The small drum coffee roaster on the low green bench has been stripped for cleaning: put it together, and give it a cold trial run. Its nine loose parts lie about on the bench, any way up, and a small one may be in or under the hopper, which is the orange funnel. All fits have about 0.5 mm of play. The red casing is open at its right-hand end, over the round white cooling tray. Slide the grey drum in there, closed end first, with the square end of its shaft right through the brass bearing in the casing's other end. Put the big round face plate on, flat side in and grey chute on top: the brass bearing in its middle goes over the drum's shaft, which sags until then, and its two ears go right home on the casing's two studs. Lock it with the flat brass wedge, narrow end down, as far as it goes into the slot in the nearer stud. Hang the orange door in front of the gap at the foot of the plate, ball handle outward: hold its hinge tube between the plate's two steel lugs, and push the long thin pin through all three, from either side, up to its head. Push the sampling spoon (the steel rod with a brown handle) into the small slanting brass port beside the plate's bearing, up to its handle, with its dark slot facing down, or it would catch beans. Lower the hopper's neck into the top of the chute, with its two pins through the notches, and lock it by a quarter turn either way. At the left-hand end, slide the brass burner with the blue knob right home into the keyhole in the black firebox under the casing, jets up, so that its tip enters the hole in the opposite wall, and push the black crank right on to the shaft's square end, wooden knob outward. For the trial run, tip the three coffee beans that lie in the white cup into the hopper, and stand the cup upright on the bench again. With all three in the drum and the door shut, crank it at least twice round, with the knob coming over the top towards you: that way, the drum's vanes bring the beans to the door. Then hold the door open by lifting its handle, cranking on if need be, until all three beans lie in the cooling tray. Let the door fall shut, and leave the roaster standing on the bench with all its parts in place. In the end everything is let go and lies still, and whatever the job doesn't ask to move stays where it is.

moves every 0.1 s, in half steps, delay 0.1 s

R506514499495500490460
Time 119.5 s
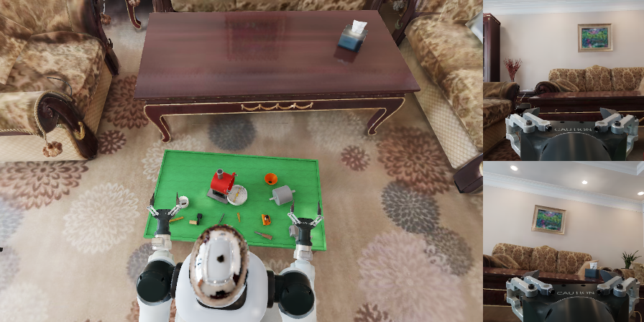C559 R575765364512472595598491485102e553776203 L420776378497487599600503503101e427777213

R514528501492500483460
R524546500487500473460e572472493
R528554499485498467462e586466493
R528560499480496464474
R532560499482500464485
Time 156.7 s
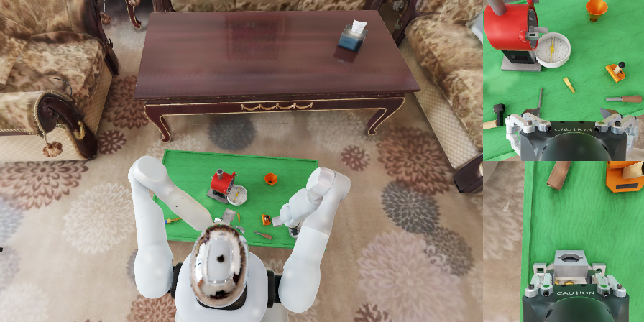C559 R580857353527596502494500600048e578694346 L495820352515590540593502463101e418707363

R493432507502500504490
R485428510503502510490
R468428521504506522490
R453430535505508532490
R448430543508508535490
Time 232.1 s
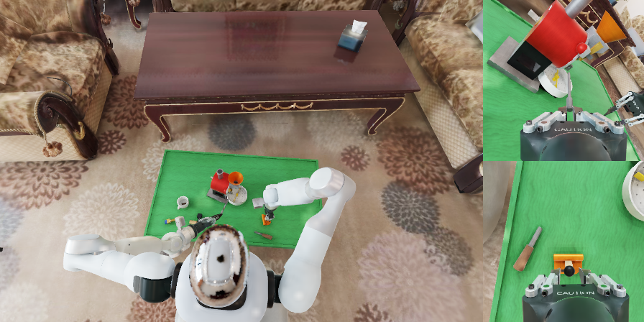C559 R542847370500600501487499599033e581694345 L481835370571541558564429471011e359749303

hold
R500500500500500498489
R500498500500500498489
R500498500500500500469
R500498500500500500475
R500500500500500500481
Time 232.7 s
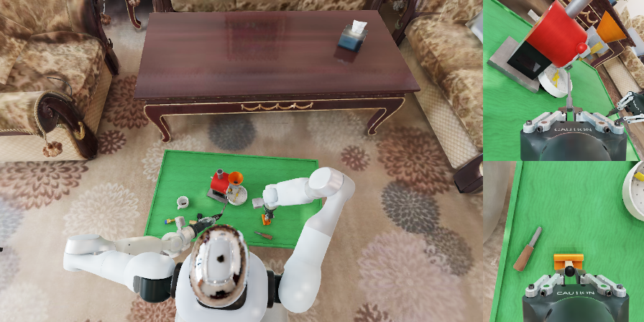C559 R542847370501600501487500599019e580693344 L481835370571541558564429471011e359749303

R500500500500500500481
R500500500500500500481
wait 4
R500474500
R500450500
R495438507503502508490
R489440507502504516490
R485456514503508526490
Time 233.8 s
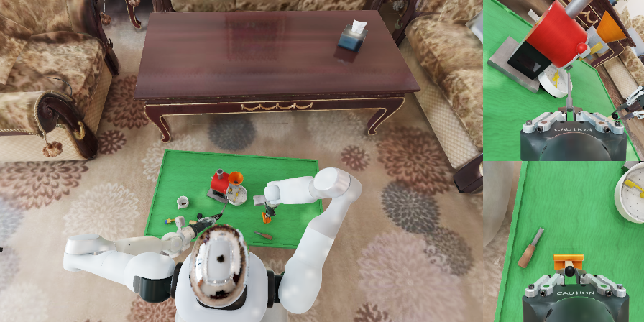C559 R541838370497600501488499599019e584688340 L481835370571541558564429471011e359749303

R482472522505510534490
R482480522506512536490
R484480526508512535490
R482480526508512535490
R484484524506512536490
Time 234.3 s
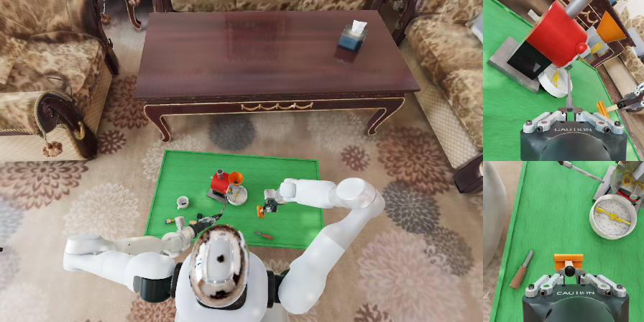C559 R536831375468595507498492600019e599689329 L481835370571541558564429471011e359749303

R482488524506512538490
R482490526506512538490
R482494524506512536490
R482496526506512536490e540562474
R482500526506512538490e534566479
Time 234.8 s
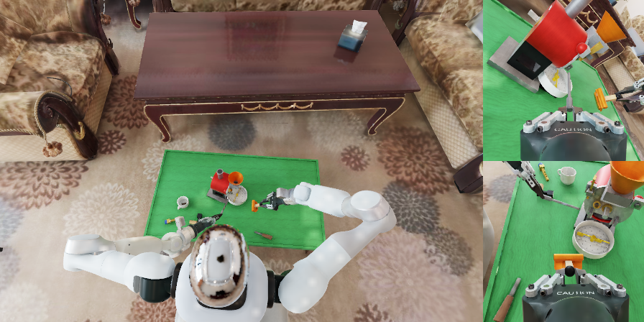C559 R531828381441579515510488599019e610699322 L481835370571541558564429471011e359749303

R484502526506512538490
R484506526506512536490
R485508528506512536490
R484512526506512536490
R486516525506512536490e506590495
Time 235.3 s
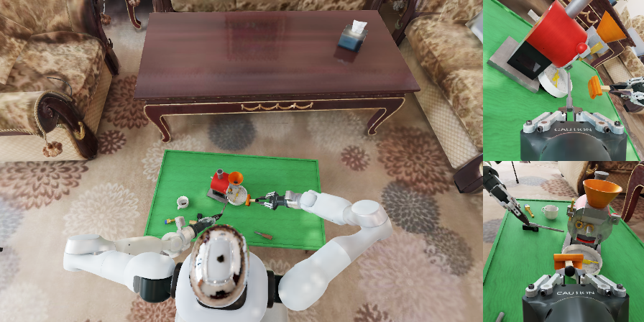C559 R525828387420554525523489597019e615716320 L481835370571541558564429471011e359749303

R484522526506512536490e501602492
R489522527506512538490
R486526525506512536490
R484530526506512536490e488636461
R486530523506512536490e488664425
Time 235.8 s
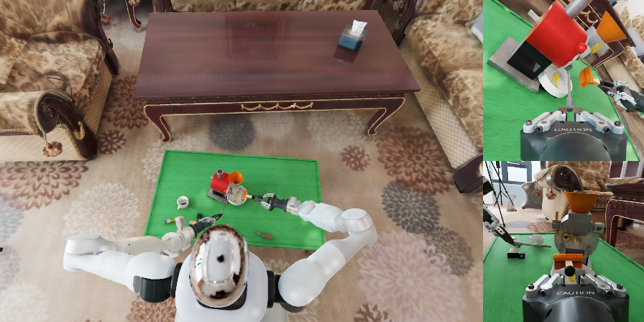C559 R520832392410525535534494594019e613739319 L481835370571541558564429471011e359749303

R495526529506514536490
R491520529504512524490
R484510526503508514490
R482502522503504510490
R487502513501504506490
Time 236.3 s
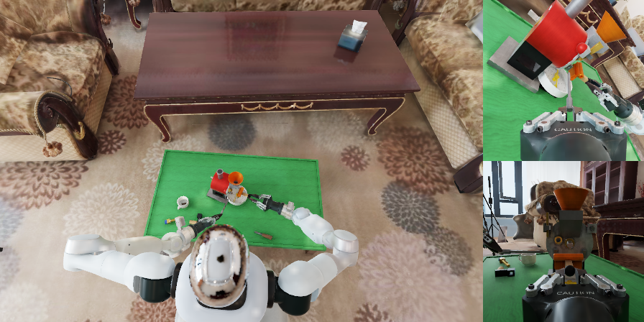C559 R516836397409504541541499591019e607767308 L481835370571541558564429471011e359749303

R489500509
R489498509e490526479
R483496508e487532475
R487494509
R487498507
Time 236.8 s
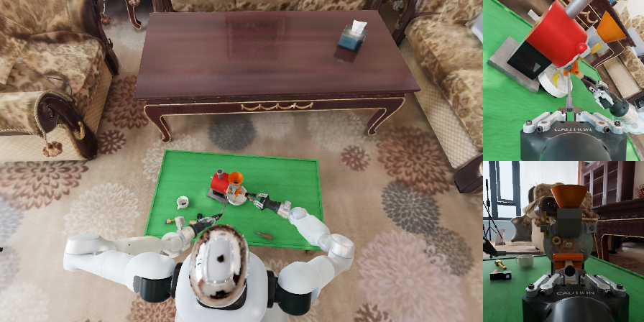C559 R512837399409503542542500591019e604773305 L481835370571541558564429471011e359749303

R487498507
R492498505e491518489
R500498504e495516486
R502496504
hold
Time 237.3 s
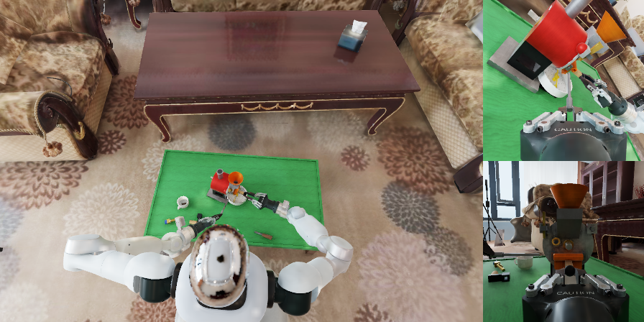C559 R510837400410503542542500591019e602776304 L481835370571541558564429471011e359749303

hold
hold
R500498502502500502490
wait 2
Re495512488
R498500502e491518487
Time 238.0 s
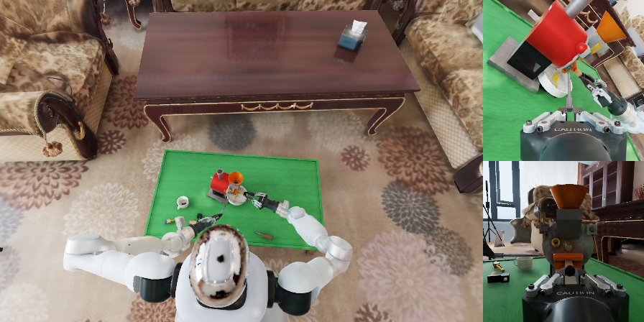C559 R510837400409502542542499591019e602777303 L481835370571541558564429471011e359749303

R494500503
R492500503
R492500503
R492500503e485520487
R492500505e482524484
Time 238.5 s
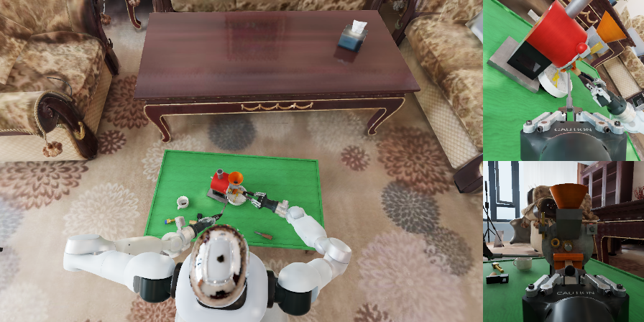C559 R509837401409502542542499591019e600779302 L481835370571541558564429471011e359749303

R496498504
hold
hold
hold
hold
